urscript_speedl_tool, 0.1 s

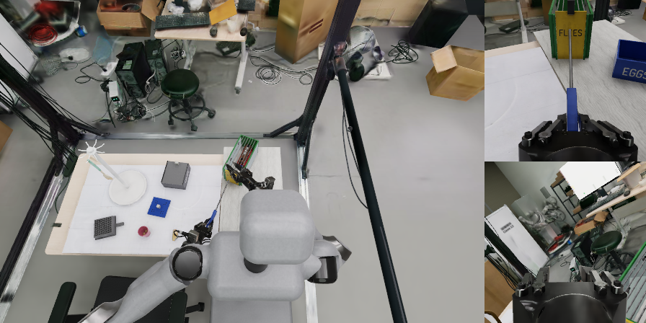R -67 1070 554, -63 16 76, 68 58 44, 45. L -169 1300 357, 31 61 73, 92 0 -39, 16. Camera 1365, -1 88 47, 100 1 0

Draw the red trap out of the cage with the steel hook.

speedl(in_tool([0.000, 0.000, 0.000, 0.00, 0.00, 0.00]), a=5) # right
rq_move(123) # right
speedl(in_tool([-0.023, -0.002, 0.023, -0.02, -0.12, 0.04]), a=5) # left
rq_move(255) # left
